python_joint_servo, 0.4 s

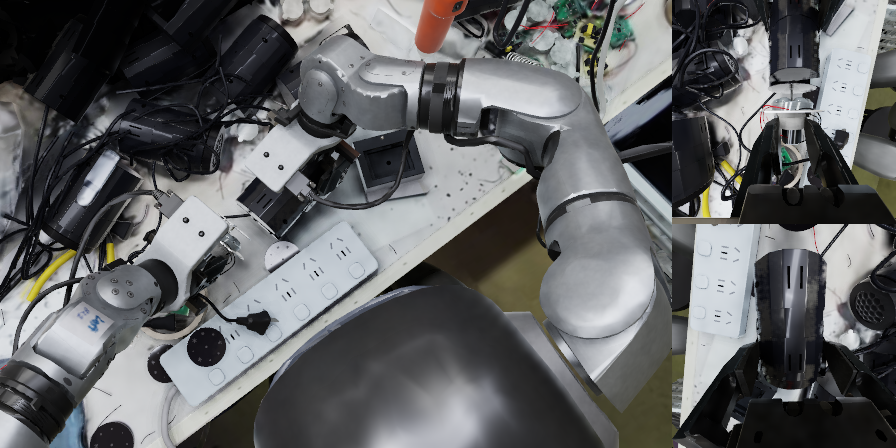R joints -61 -36 60 12 4 25 65, 275 -45 68, -11 37 -92, 96 28 0, 68. L joints -91 74 -109 -23 -67 24 -11, 239 89 97, 16 -50 -85, -95 -30 1, 24. Camera 101 14 761, 14 -9 -99, -53 -85 0
right.servo_j([-1.065, -0.632, 1.051, 0.217, 0.075, 0.428, 1.143])
right.gripper.move(0.068)
left.servo_j([-1.591, 1.297, -1.907, -0.394, -1.177, 0.418, -0.192])
left.gripper.move(0.024)

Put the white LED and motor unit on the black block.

right.servo_j([-1.060, -0.599, 1.060, 0.297, 0.061, 0.366, 1.122])
right.gripper.move(0.027)
left.gripper.move(0.018)
